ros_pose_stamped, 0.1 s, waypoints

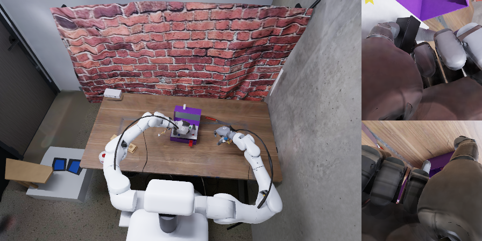R 522 -265 176, 0 0 -100, -98 -20 -1, 50, tips -65 -135 235, -61 -194 236, -28 -144 134, -8 -148 132, 10 -153 129. L 620 -27 144, 74 -12 -66, -9 -99 7, 11, tips -63 155 215, -63 175 216, -32 146 135, -10 144 129, 6 152 117. Camera -191 -40 1440, 56 3 -83, 8 -100 2
right_pose: {position: {x: 0.5217, y: -0.2648, z: 0.1765}, orientation: {x: -0.776, y: 0.631, z: 0.000, w: 0.003}}
right_gripper: {position: 0.0495}
right_thumb: {thumb_x: -0.0653, thumb_y: -0.1346, thumb_z: 0.2351}
right_index: {index_x: -0.0612, index_y: -0.1936, index_z: 0.2358}
right_middle: {middle_x: -0.0284, middle_y: -0.1444, middle_z: 0.1338}
right_ring: {ring_x: -0.0081, ring_y: -0.1483, ring_z: 0.1322}
right_little: {little_x: 0.0103, little_y: -0.1532, little_z: 0.1294}
left_pose: {position: {x: 0.6200, y: -0.0273, z: 0.1435}, orientation: {x: 0.911, y: -0.027, z: 0.408, w: 0.051}}
left_gripper: {position: 0.0110}
left_thumb: {thumb_x: -0.0628, thumb_y: 0.1550, thumb_z: 0.2155}
left_index: {index_x: -0.0632, index_y: 0.1753, index_z: 0.2162}
left_middle: {middle_x: -0.0324, middle_y: 0.1457, middle_z: 0.1346}
left_ring: {ring_x: -0.0102, ring_y: 0.1439, ring_z: 0.1291}
left_little: {little_x: 0.0059, little_y: 0.1516, little_z: 0.1171}

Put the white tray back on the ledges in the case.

right_pose: {position: {x: 0.5217, y: -0.2646, z: 0.1764}, orientation: {x: -0.776, y: 0.631, z: 0.000, w: 0.001}}
right_gripper: {position: 0.0521}
right_thumb: {thumb_x: -0.0653, thumb_y: -0.1349, thumb_z: 0.2351}
right_index: {index_x: -0.0610, index_y: -0.1929, index_z: 0.2358}
left_pose: {position: {x: 0.6312, y: -0.0264, z: 0.1340}, orientation: {x: 0.909, y: -0.025, z: 0.412, w: 0.053}}
left_gripper: {position: 0.0000}
left_thumb: {thumb_x: -0.0626, thumb_y: 0.1551, thumb_z: 0.2154}
left_index: {index_x: -0.0628, index_y: 0.1744, index_z: 0.2159}
left_middle: {middle_x: -0.0324, middle_y: 0.1457, middle_z: 0.1344}
left_ring: {ring_x: -0.0102, ring_y: 0.1439, ring_z: 0.1292}
